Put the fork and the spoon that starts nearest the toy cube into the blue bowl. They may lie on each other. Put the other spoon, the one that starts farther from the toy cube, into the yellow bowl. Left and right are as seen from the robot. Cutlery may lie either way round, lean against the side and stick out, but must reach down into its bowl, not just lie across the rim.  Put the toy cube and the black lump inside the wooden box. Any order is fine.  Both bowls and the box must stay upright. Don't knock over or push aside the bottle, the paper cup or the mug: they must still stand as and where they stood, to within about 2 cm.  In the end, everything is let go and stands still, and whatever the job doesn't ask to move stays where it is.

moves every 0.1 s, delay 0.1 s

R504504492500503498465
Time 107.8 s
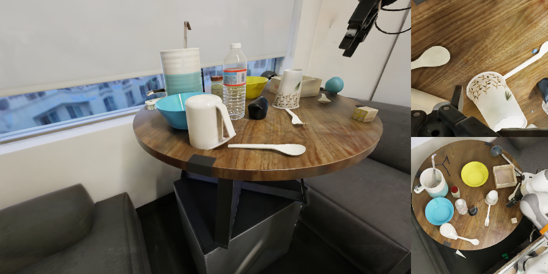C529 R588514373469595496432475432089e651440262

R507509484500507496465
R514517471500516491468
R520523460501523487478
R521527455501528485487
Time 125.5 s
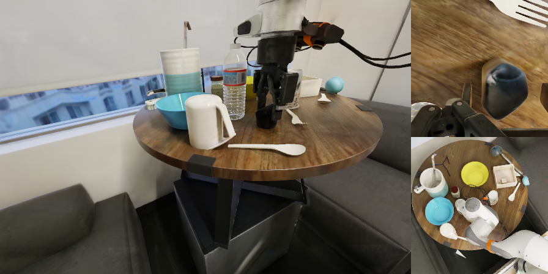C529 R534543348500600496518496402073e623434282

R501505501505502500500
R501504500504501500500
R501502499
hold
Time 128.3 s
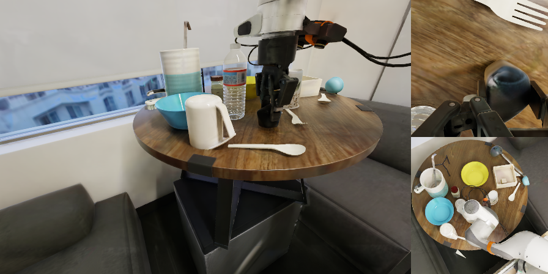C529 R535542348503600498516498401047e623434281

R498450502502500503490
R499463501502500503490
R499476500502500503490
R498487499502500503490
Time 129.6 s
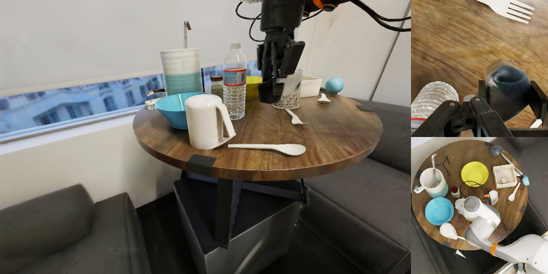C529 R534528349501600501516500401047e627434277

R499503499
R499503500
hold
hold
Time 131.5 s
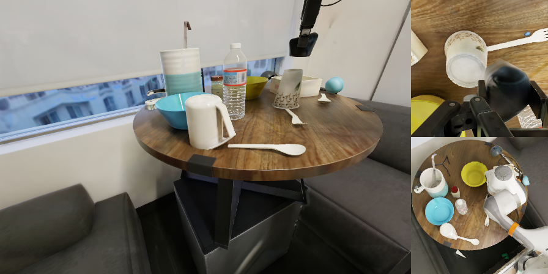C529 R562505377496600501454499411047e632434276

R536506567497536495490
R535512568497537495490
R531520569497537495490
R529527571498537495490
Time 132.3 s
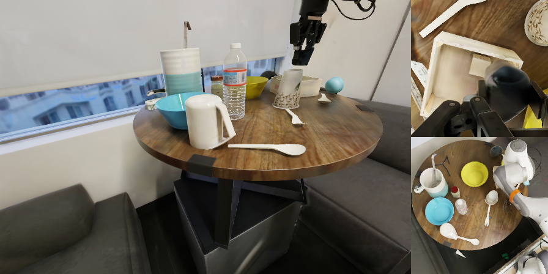C529 R582519414497600500406498467047e622437299

R511543543499523497490
R508539535499519497490
R505532526499515498490
R504526520499512498490
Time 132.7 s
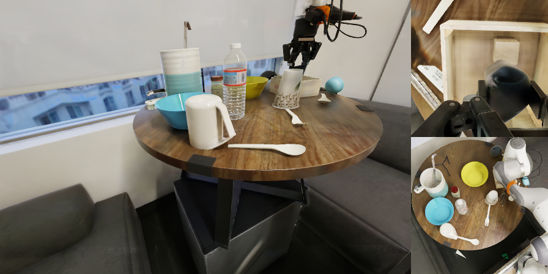C529 R585531423499600500401499484047e619439308

R502524515499510499490
R502523513499509499490
R501522510499508499490
R501521507498507499490
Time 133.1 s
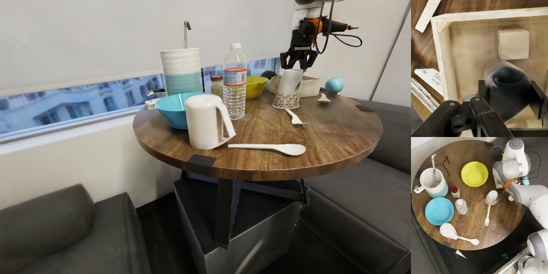C529 R585537426500600501400500494047e617441312

R501517506498505499490
R501512505499504499490
R501507504499503500514
R501504503499502500511
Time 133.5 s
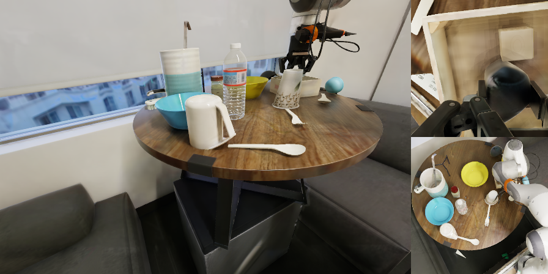C529 R585541427500600500400500497047e616442314

R501504503499502500511
R502504502499502499505
R501504502
R501503502
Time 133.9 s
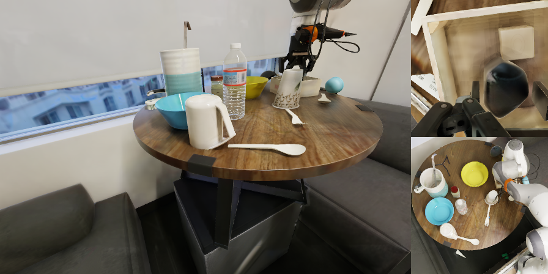C529 R586541427500600500400500499058e616442314

R500502502
R500501502
hold
hold
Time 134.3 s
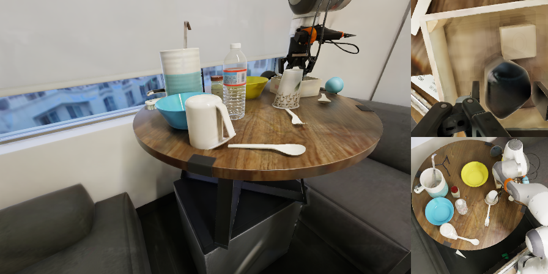C529 R585542428500600500400500499058e616443315

hold
hold
R501499498
R501499498
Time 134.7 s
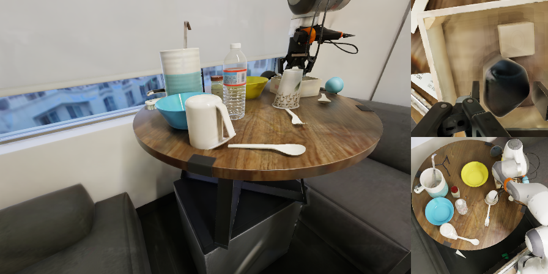C529 R585542428500600500400500499058e616443315

R501500499
hold
hold
hold
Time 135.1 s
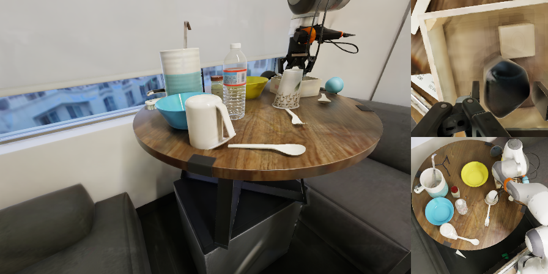C529 R585542428500600499400500499058e616443315

R501494499
R500489499
R500483498
R501480497
R501477494
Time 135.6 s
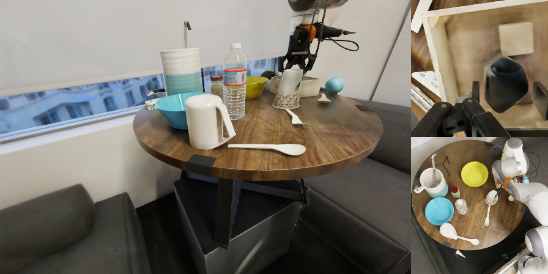C529 R585540428501600499400501499058e616443315

R501475491501501501500
R503467481503504501475
R504460472504508500475
R510462451507512500478
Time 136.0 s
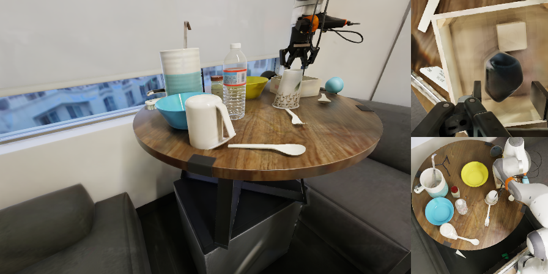C529 R586532427501600500400501502050e617441311

R515467432509516500488
R522487421510518500500
R526504418512518500500
R528524429512516500500
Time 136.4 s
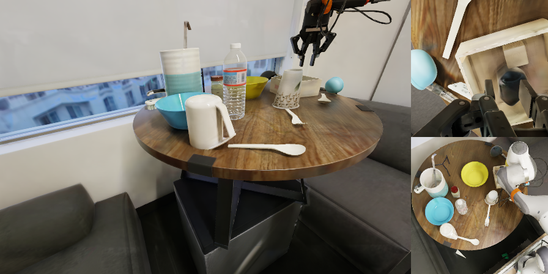C529 R591522414504600507402503518033e624436296

R527537440511514501500
R523544460509512501500
R518546477508510501500
R511541490506507501500
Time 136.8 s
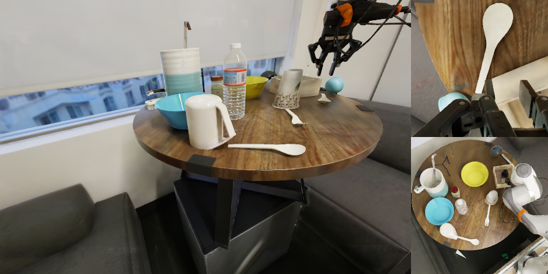C529 R600532399509598515406503535033e630434280

R505536497505504502500
R501528500503502502500
R500522500503501502500
R499515500
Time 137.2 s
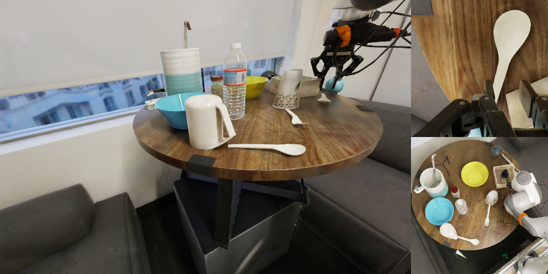C529 R602540399509598517408502538033e630434280

R498510499
R498507498
R498505498
R499505498
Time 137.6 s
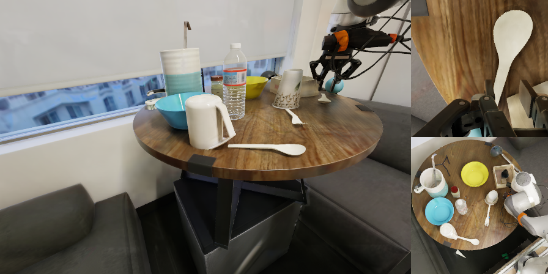C529 R602542400509598517408502539033e630434282

R499505498
R499504497
R500503497
R500500498
